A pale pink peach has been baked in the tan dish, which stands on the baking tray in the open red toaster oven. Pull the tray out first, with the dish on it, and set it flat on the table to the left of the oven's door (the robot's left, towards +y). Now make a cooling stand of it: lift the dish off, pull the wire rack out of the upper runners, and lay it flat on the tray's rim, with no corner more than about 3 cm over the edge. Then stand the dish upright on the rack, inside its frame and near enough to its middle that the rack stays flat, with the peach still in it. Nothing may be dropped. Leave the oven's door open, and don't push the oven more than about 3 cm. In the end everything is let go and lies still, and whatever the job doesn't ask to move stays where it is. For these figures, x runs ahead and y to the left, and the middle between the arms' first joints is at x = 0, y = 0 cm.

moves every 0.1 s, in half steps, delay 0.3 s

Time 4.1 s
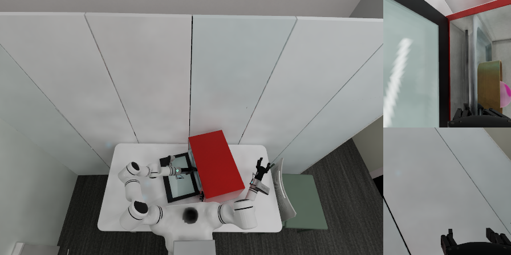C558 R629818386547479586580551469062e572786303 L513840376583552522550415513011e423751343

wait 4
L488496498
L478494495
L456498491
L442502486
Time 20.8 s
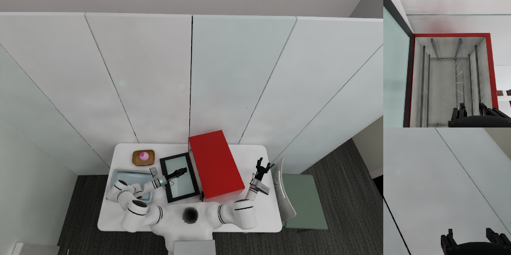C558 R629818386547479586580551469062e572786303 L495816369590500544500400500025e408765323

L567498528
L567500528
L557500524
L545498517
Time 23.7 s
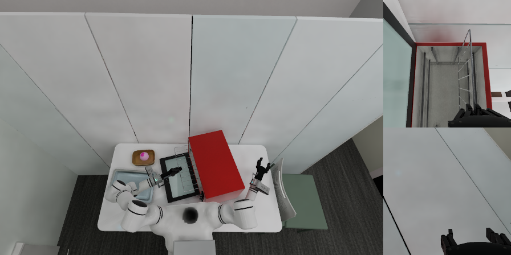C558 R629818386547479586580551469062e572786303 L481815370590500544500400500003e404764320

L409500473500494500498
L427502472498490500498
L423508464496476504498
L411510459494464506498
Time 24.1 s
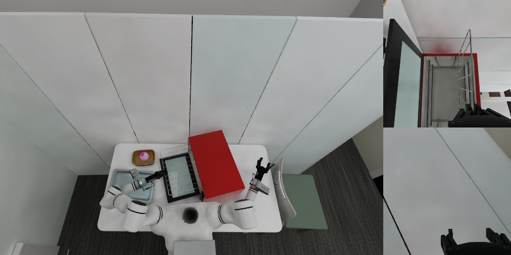C558 R629818386547479586580551469062e572786303 L460815364589500546500400500003e399765312

L399518453490456508498
L397520453490452508498
L402524449490452508498
L405526453490452508498
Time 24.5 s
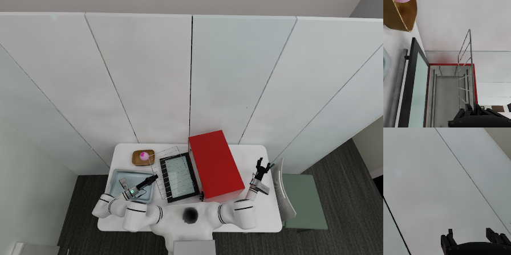C558 R629818386547479586580551469062e572786303 L444816356577504564503400503003e392762300

L411528455490452508498
L413530455490454506498
L417532457490454506498
L421532460492452508498
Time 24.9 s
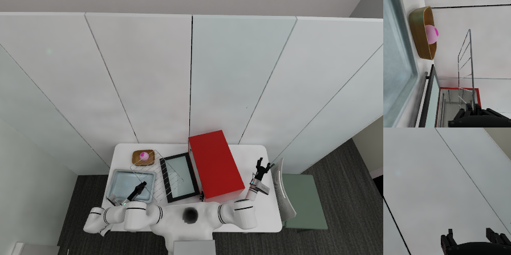C558 R629818386547479586580551469062e572786303 L425821347551512585506401511003e389760285

L427536462492452506498
L429540464490452506498
L437544468490454504498
L441546470492456504498
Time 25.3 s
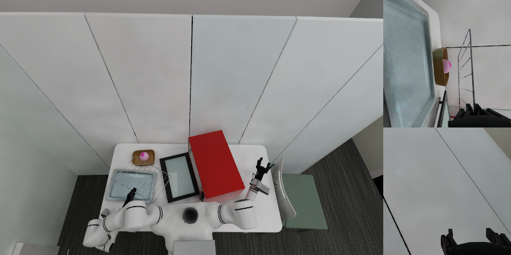C558 R629818386547479586580551469062e572786303 L407828338516520597506402519003e392761271

L461546481494468504498
L478544487496478502498
L492540496498488500498
L500538498498496500498
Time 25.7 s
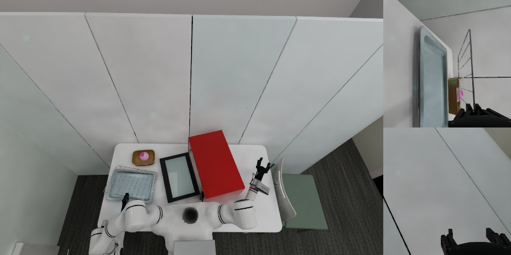C558 R629818386547479586580551469062e572786303 L397836333492525597503403525003e397764265

L500540496486500502498
L500544494476500501498
L496546492472500501498
L494546490472500503498
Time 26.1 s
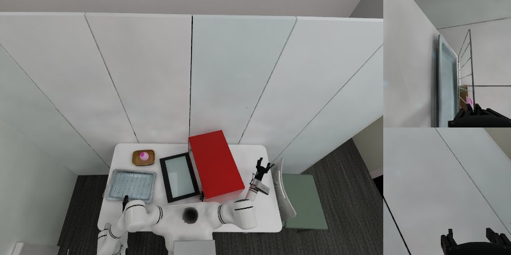C558 R629818386547479586580551469062e572786303 L397843333487528595502404529003e400768265

L496544488474500501500
L496538490478500501495
L496526492486500502494
L498516494494500500493
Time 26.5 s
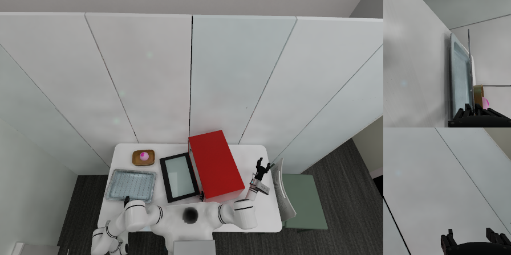C558 R629818386547479586580551469062e572786303 L397850332486543589504410544008e396764266

L498512494496500500492
L500510494
L500510494
L500510494
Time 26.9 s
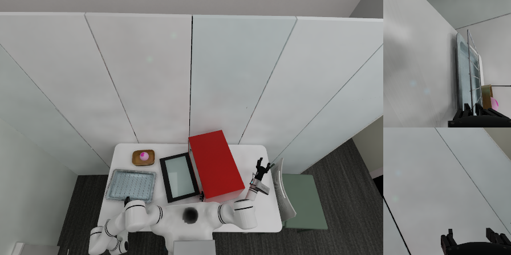C558 R629818386547479586580551469062e572786303 L396852332486547587504412547009e395763267

L500510494
L500506496
L500504496
hold
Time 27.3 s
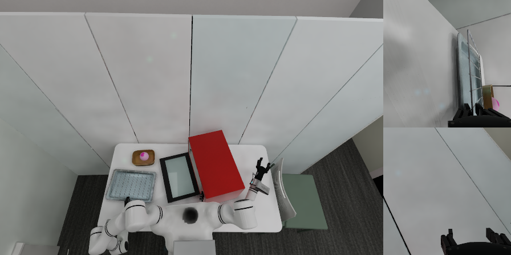C558 R629818386547479586580551469062e572786303 L396853331486547587504413548009e395763267

hold
L500500500500500500514
L500496500
L500492502500500500505
L500496502
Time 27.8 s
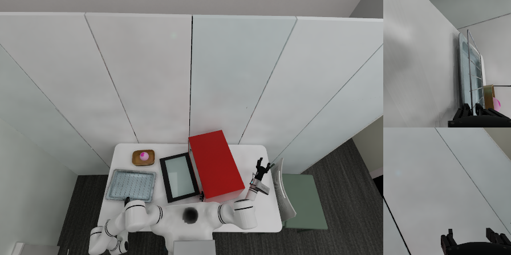C558 R629818386547479586580551469062e572786303 L396853331486548587504413549010e394763267

L500494494
L500488488
L501484476
L499478470
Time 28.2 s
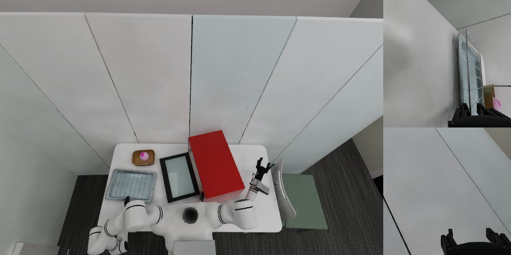C558 R629818386547479586580551469062e572786303 L396852331486549586504413550015e394761267

L497470484502506502500
L494464502500512506500
L493462536498526510500
L490464558496536514500
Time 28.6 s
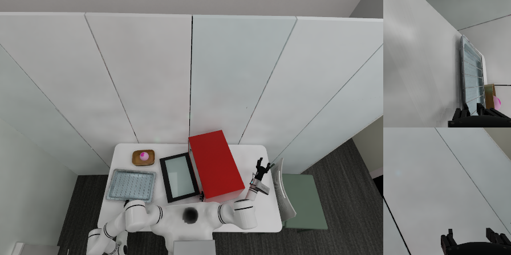C558 R629818386547479586580551469062e572786303 L397851324487551585504414552015e392758266

L485460588495546522505
L487460604493552524505
L486458624493558530505
L486460634493560536500
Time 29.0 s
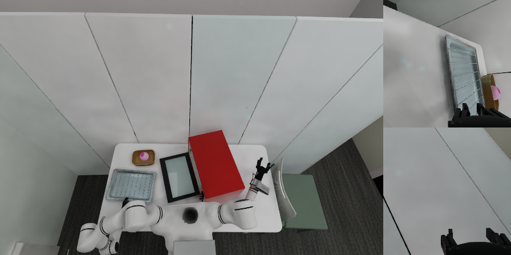C558 R629818386547479586580551469062e572786303 L396847332502556583524419554017e385748275

L492460638493558540500
L496460638495556542500
L500462634493552542500
L500466630493546544500
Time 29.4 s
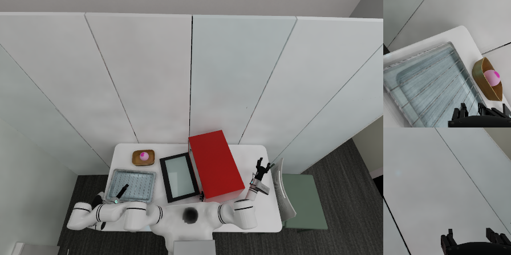C558 R629818386547479586580551469062e572786303 L392842354519567572562435544021e380734294

L506468622493542544500
L508474614493538542500
L513480598493532536500
L519486585493528530500
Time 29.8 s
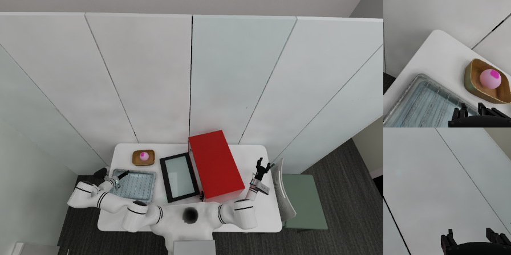C558 R629818386547479586580551469062e572786303 L390838377517579559589463525021e384723313

L524496561495520520505
L526500549500516512505
L523504521498510502500
L520498513500506498500
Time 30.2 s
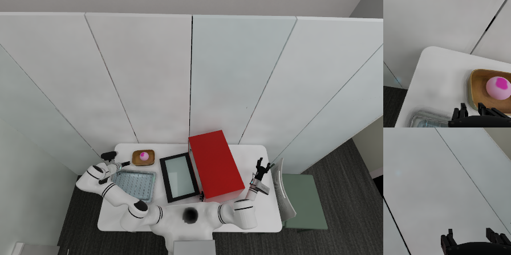C558 R629818386547479586580551469062e572786303 L389837392506585552598486512023e392718326

L522496511502506496500
L520496507
L516496504
L516496504
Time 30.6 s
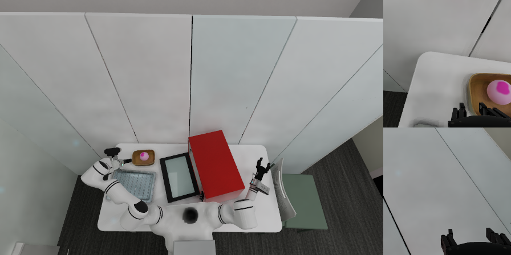C558 R629818386547479586580551469062e572786303 L389838394505586550599489509026e395718330

L512498504
L508498502
L506500502
hold
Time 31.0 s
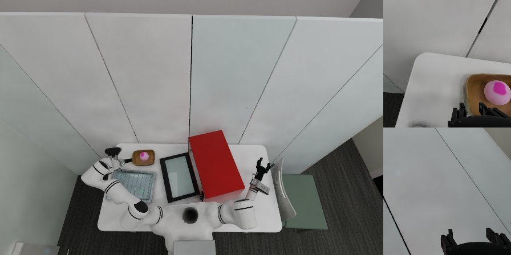C558 R629818386547479586580551469062e572786303 L391837394507586550599488508026e395718330

hold
hold
hold
L500510506
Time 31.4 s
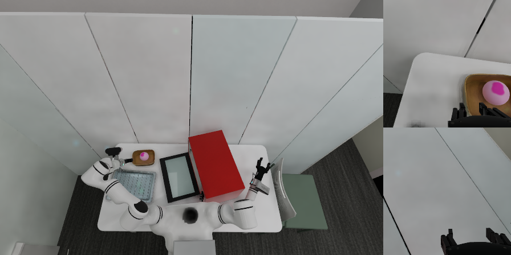C558 R629818386547479586580551469062e572786303 L391837395507586551599487507026e396719331

L502518512
L505534516
L507544520500498500500
L509546520
L507544516
L507538516
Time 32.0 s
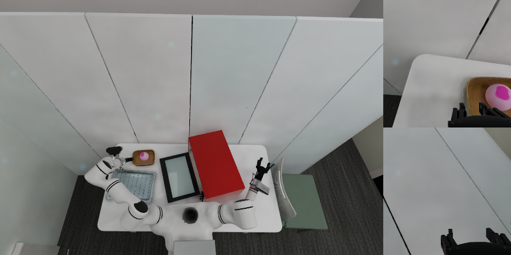C558 R629818386547479586580551469062e572786303 L392842399507585552599488508026e398724333

L512538512
L508532510
L506528506
L504516502500500500475
